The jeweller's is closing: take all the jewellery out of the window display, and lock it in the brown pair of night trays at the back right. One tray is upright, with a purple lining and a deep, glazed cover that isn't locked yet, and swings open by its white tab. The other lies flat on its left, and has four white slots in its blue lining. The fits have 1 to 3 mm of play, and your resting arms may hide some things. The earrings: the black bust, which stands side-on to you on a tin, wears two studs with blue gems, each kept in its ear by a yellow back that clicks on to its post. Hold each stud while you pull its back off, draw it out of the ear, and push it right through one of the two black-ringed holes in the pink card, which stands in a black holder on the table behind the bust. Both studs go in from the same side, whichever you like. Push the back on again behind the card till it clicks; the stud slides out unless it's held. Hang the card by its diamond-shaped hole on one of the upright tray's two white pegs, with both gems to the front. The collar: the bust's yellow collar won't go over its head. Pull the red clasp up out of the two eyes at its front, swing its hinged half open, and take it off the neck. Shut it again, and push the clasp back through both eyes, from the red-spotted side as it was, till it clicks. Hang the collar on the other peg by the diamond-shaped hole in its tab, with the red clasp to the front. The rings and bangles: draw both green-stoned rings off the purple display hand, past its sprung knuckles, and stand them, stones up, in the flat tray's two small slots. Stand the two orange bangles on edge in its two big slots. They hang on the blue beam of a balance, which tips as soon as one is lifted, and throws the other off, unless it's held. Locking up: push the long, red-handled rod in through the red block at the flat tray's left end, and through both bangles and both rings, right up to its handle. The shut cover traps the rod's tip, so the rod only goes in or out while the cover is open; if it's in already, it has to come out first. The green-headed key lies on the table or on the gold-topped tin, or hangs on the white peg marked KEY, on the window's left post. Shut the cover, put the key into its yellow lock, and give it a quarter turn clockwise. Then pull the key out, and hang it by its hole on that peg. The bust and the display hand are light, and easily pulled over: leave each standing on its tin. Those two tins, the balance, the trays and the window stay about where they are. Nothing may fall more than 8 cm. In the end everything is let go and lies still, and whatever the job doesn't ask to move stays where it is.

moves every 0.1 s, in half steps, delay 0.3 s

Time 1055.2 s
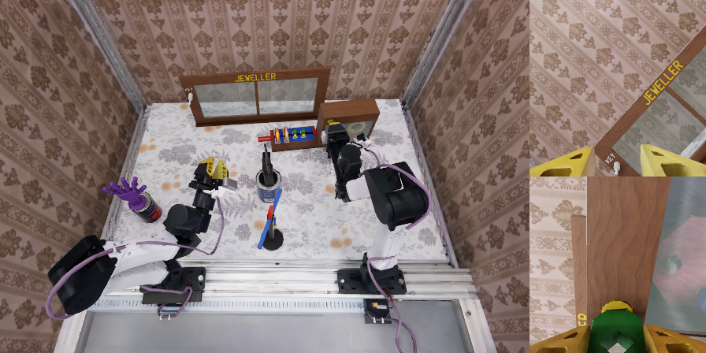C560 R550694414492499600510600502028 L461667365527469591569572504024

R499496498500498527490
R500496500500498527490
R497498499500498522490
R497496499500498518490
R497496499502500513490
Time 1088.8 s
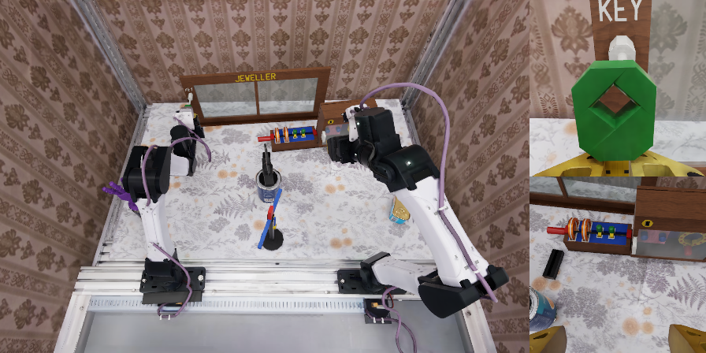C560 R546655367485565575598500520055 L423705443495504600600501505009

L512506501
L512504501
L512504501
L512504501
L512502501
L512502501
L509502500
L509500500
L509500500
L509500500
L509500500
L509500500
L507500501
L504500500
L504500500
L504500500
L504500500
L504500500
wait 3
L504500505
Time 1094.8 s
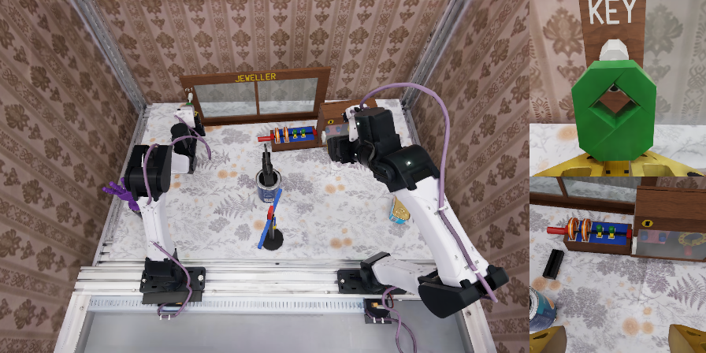C560 R546655367485565575598500520055 L423705446497504600600500503009

L504498500
L504498500
L504498500
L504498500
L504498500
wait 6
L502498504
L501498506
L501498511
L501498515
L500502518
L500510518
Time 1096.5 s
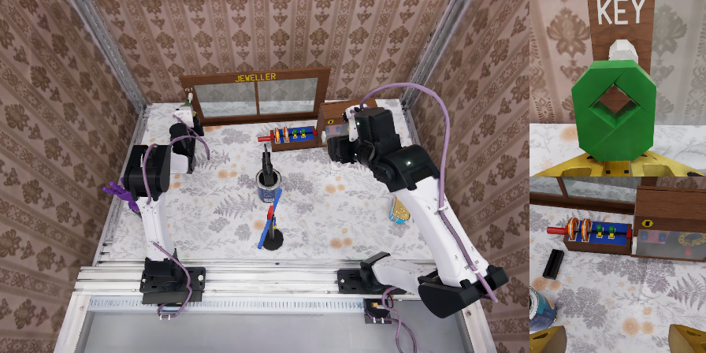C560 R546655367485565575598500520055 L422705446497504600600500503009

L501514520
L500500500500500500492
L500500500
hold
hold
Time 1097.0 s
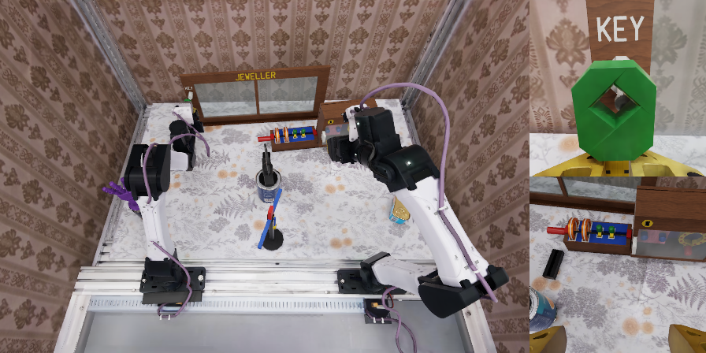C560 R546655367485565575598500520055 L422703448497502600600500503009

L501502493
L501502488
L503502479
L504502467
L503496461
L502482459
L503468456509500500492
L505460451513500500492
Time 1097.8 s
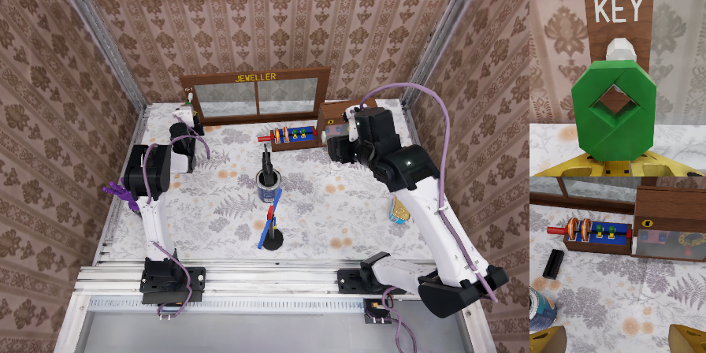C560 R546655367485565575598500520055 L423708445497506600600500503009

L508460443515500499492
L509464437515500499492
L510464444517498498492
L507462452517498498492
L505456469518498500492
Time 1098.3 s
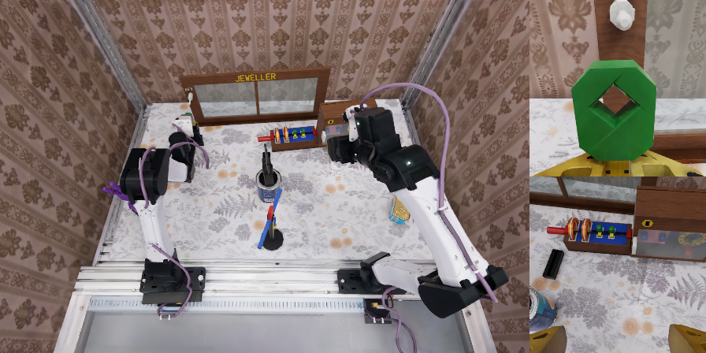C560 R546655367485565575598500520055 L423711435498510599600500502009

L500454482517496498492
L497450504517496498492
L495454516515496499492
L495456518515496499492
L494460523513496500492
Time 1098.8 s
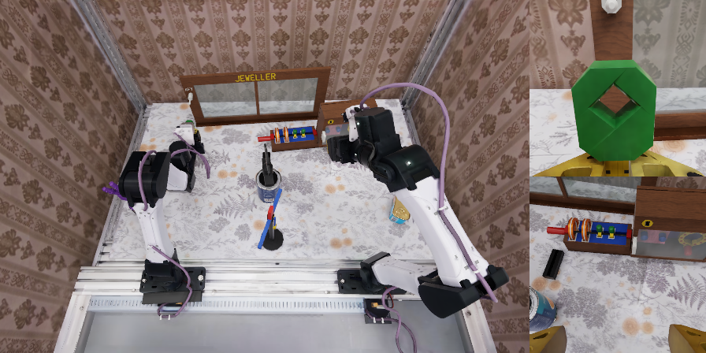C560 R546655367485565575598500520055 L424711430499509600600500501009

L493472521509496500492
L493482521507496501492
L493492521
L494504519
L494512519
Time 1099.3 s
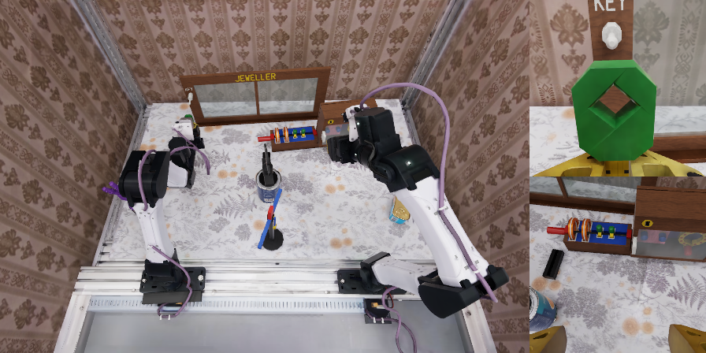C560 R546655367485565575598500520055 L424706433499503600600500501009

L494518519496496500492
L494518514496496500492
L492518511496496500492
L492520506496496500492
L492520506496496500492
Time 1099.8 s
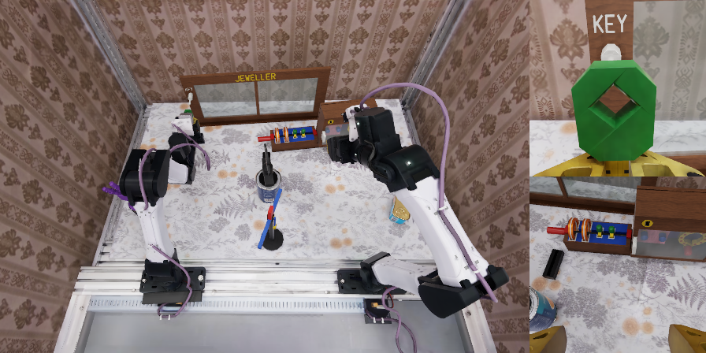C560 R546655367485565575598500520055 L424703436499500600600500501009

L491520504496496500492
L491518504496496500492
L491518504496496500492
L491518504496496500492
L493516504496496500492
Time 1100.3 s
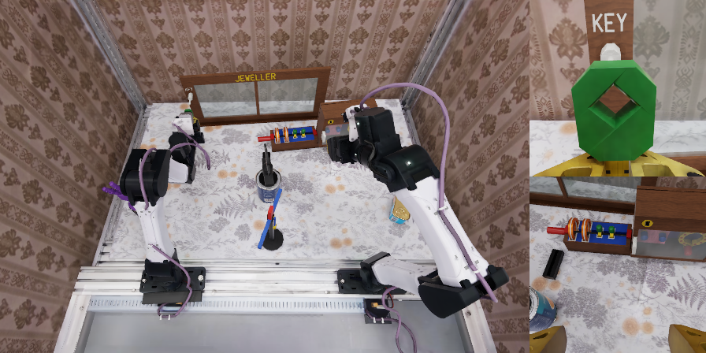C560 R546655367485565575598500520055 L425704437499500600600500501009

L491516504496496500492
L493514504
L493512504
L493512504
L493510504
L493510504
L493510504
L493510504
L493510504
L495510503
L494506501
L494502501
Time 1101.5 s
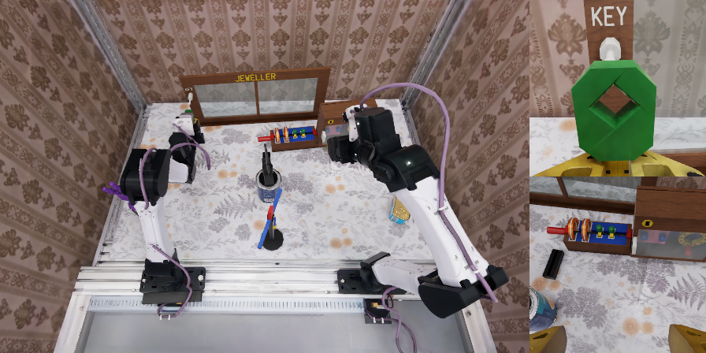C560 R546655367485565575598500520055 L425705437499501600600500501009

L494500501
L494500501
L494500501
L494500501
L496500506
L499500512
L497500517
L497500517
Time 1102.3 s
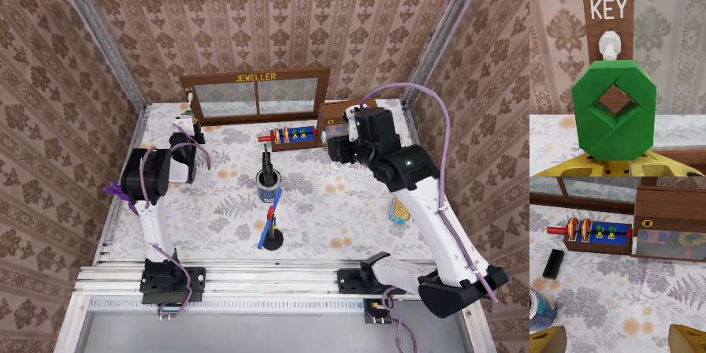C560 R546655367485565575598500520055 L424706437499502600600500501009

L495502518
L495504516
L493506517
L493506517
L495504512
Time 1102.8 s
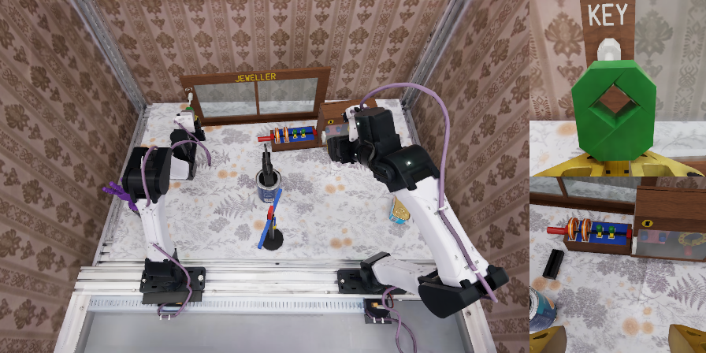C560 R546655367485565575598500520055 L424705441499501600600499501009

L497504504
hold
hold
hold
L498502505
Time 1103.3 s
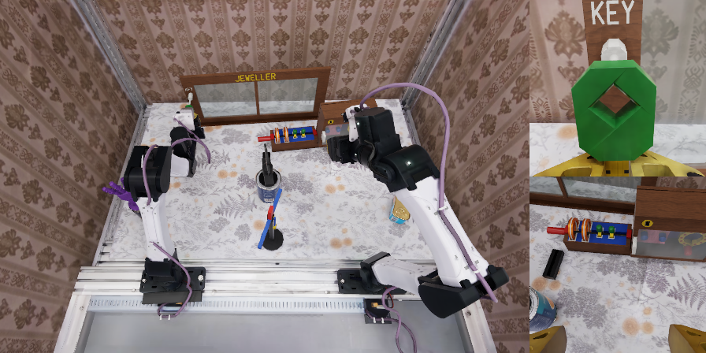C560 R546655367485565575598500520055 L424705443498502600600500502009

L498502510
L498502510
L499500507
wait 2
L497500508
L497498513
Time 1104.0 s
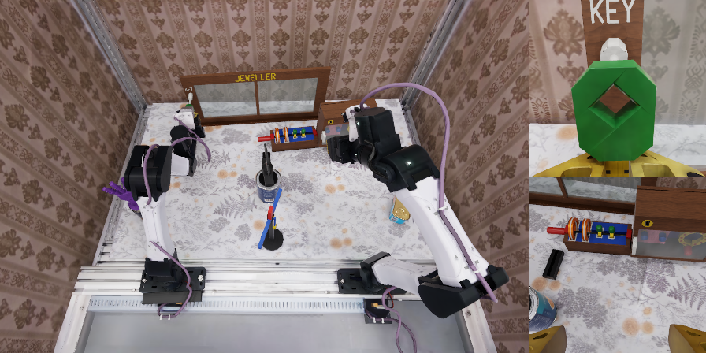C560 R546655367485565575598500520055 L424706444498502600600500502009

L498498510
L498500505
hold
hold
hold
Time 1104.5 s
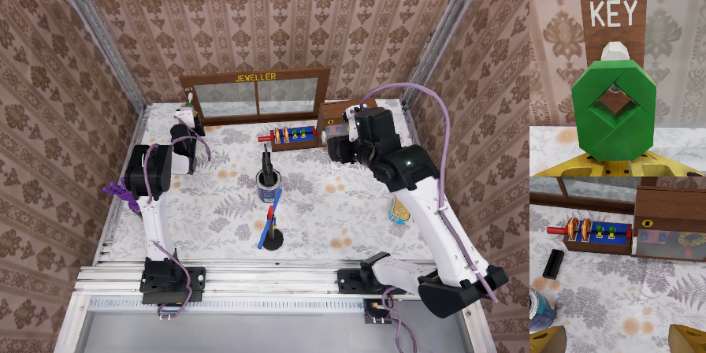C560 R546655367485565575598500520055 L423705446498502600600500502009

L499500503
L500500504
L499500507
L501500511
L500500513
L500500513
L500502513
L500504513
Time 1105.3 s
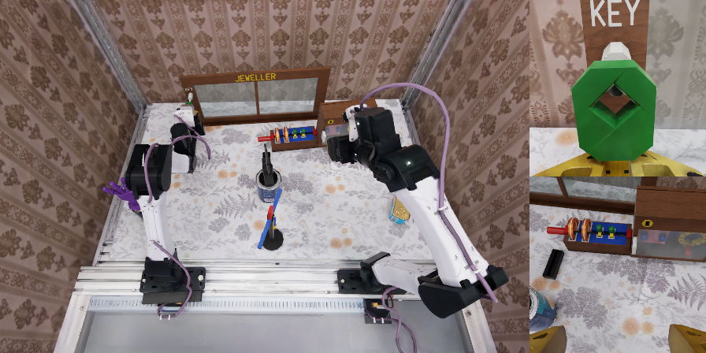C560 R546655367485565575598500520055 L423705447498502600600500502009

L502504513
L502502513
L500502513
L500502513
L500504509
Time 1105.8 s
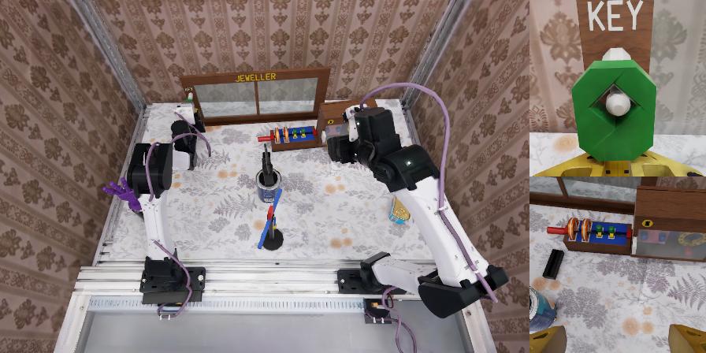C560 R546655367485565575598500520055 L423705450498502600600500503009

L501504506
L502504504
hold
hold
hold
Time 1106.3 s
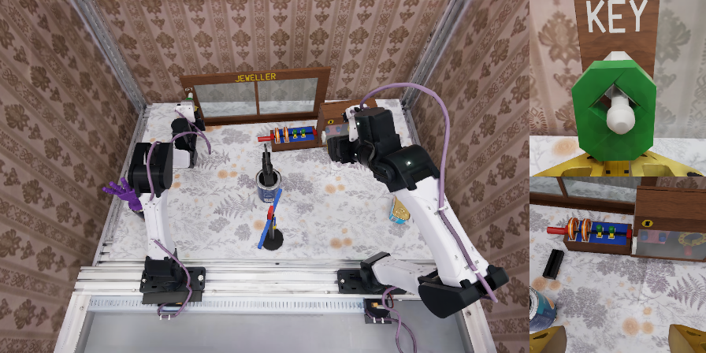C560 R546655367485565575598500520055 L423705452497502600600500503009

hold
L503504501
L502506499498500501492
L502506499
L502506499
L502506499
L502506499
L502506499
L502506499
L502506499
L502506499
L502506499
L502506499
L502506499
L502506499
L502506499
L502506499
L502506499
L499506498
L499506498
L497506499
L499506498
L499506498
L500506500
L499506498
L499506498
L499506498
L499506498
L499506498498500501523
L497506499498500501523
L499504498498500501517
L499492498
L502482499
L502480499
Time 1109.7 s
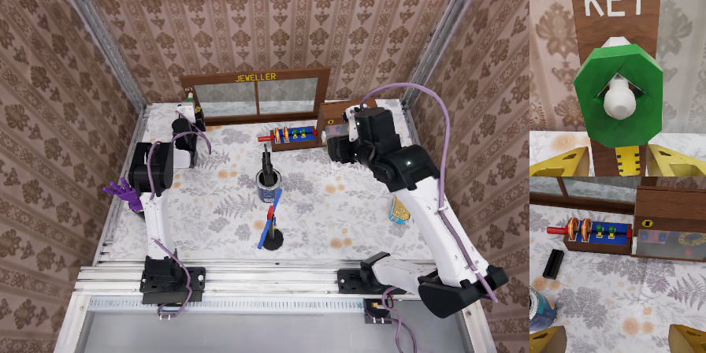C560 R546655367485565575598500520055 L423708453497504600600500503030

L502480499
L499480498506500499500
L499480498506500499500
L499480498
L500480500
L500480500506500499500
L500480500
L500480500
L500480500
L500480500
L500480500
L500480500
L500480500
L500482500
L500482500
L500484500
L500484500
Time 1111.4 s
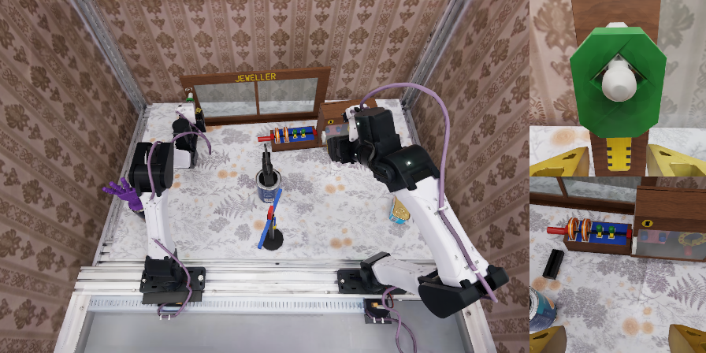C560 R546655367485565575598500520055 L423709453497505600600500503030

L500486500
L500486500
L502486499
L502488499
L500488500
L499488498
L499488498
L500488500
L501488493
L505488487
L505490469
L505488455
L505476446
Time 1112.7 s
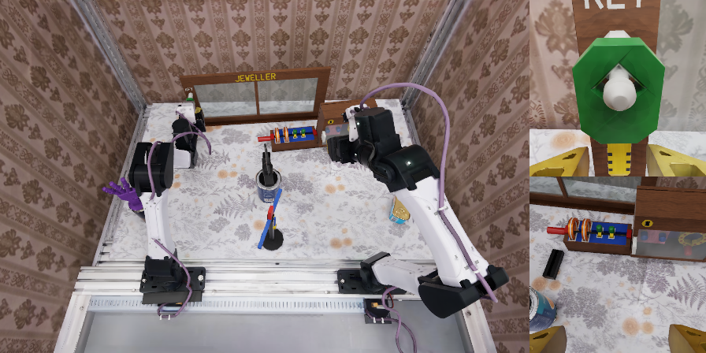C560 R546655367485565575598500520055 L423708452497504600600500503030

L507458445509502500500
L510438439511502499500
L511430437511502499500
L512436452511502499500
L510432448509502500500
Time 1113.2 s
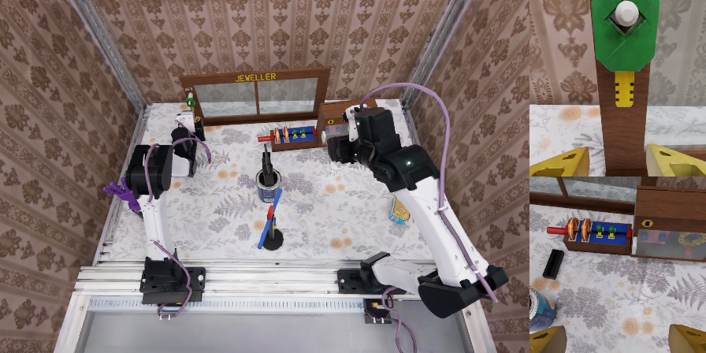C560 R546655367485565575598500520055 L422712443497508600600500504030

L508436438506502499500
L507446441
L508450454
L508474476
L508498485
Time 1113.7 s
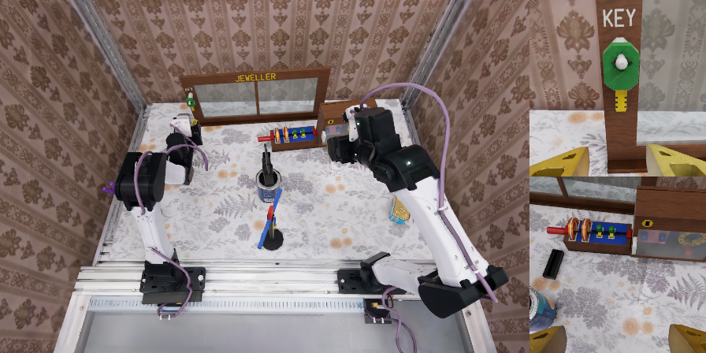C560 R546655367485565575598500520055 L423700430497503600600500503030

L506506490
L507506492
L507506492
L507504492
L507504492
L507504492
L507506492
L507504492
L505502493
L502502495
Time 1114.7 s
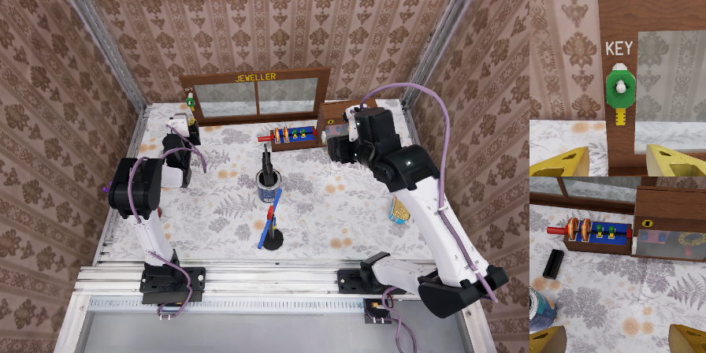C560 R546655367485565575598500520055 L423696428497501600600499503030

L502502495
L503502496
L503502496
L503502496
L503502496
L503502496
L503502496
L503502496
L503504496
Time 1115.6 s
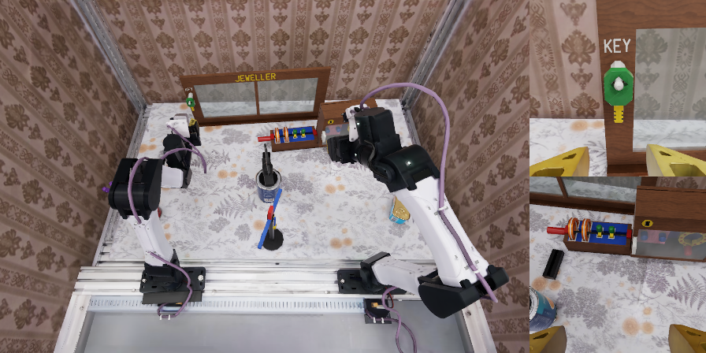C560 R546655367485565575598500520055 L424696428498502600600499502030

L501504497
hold
hold
hold
hold
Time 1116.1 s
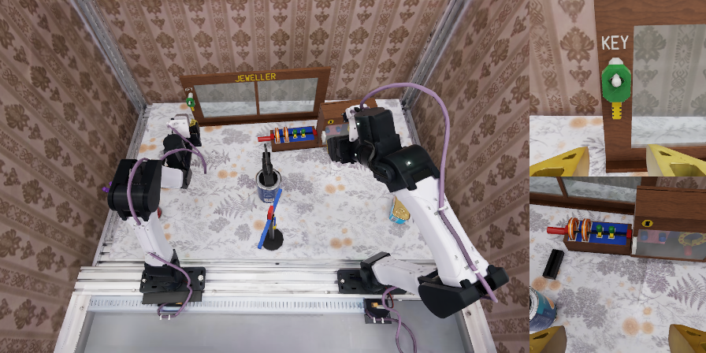C560 R546655367485565575598500520055 L424697427498503600600500502030

hold
hold
hold
hold
hold
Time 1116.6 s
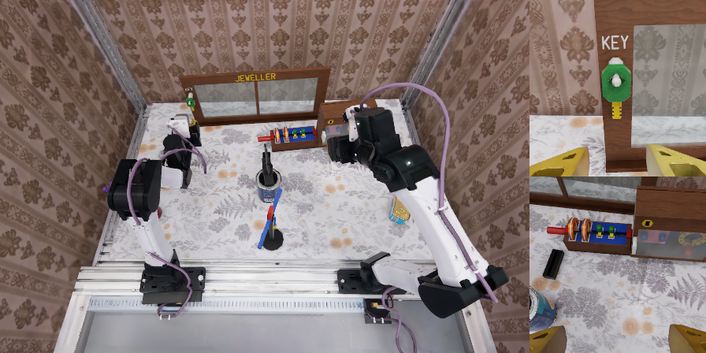C560 R546655367485565575598500520055 L424697427498503600600500502030

hold
hold
hold
hold
hold
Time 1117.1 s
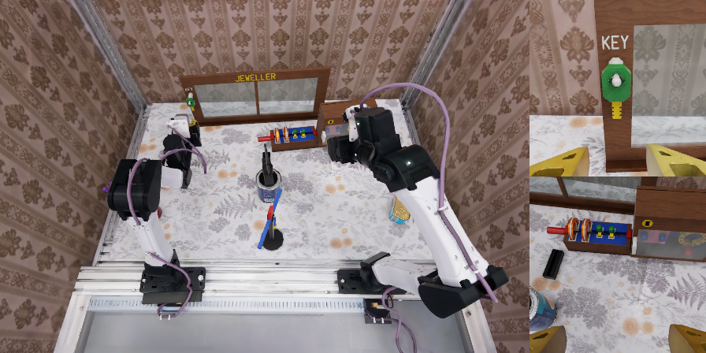C560 R546655367485565575598500520055 L424697427498503600600500502030

hold
hold
hold
hold
hold
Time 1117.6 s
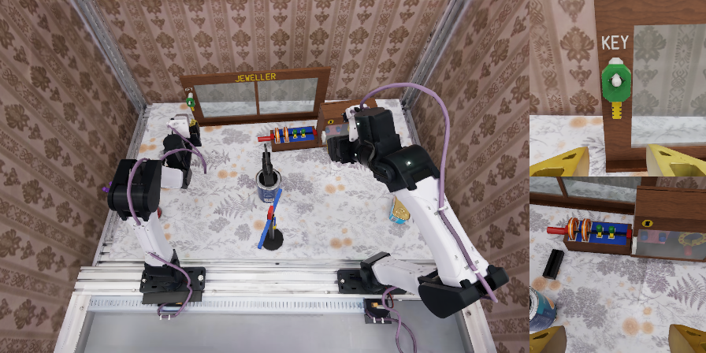C560 R546655367485565575598500520055 L424697427498503600600500502030

done
